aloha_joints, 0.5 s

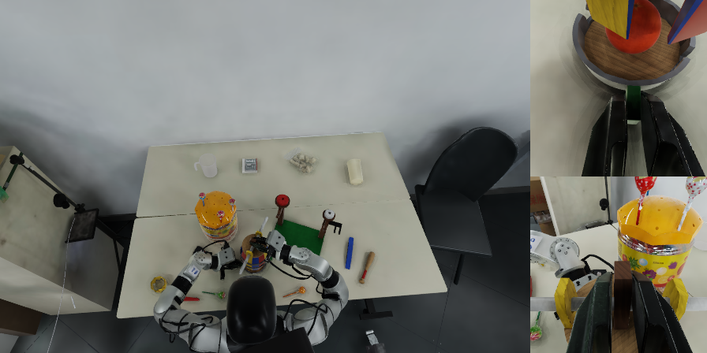R joints -45 -42 -1 -37 72 59 11, 274 4 226, 43 89 -17, 90 -44 -1, 10. L joints -43 59 -42 3 -32 13 -54, 270 69 15, 10 -80 -59, -99 -14 2, 9. Camera -106 -13 1159, 57 -3 -82, -5 -100 0
[-0.745, 1.025, -0.737, 0.046, -0.565, 0.220, -0.936, 0.11, -0.790, -0.730, -0.023, -0.642, 1.258, 1.033, 0.190, 0.12]

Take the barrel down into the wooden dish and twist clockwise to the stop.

[-0.745, 1.025, -0.737, 0.046, -0.565, 0.220, -0.936, 0.00, -0.867, -0.720, 0.083, -0.493, 1.101, 0.926, 0.432, 0.00]
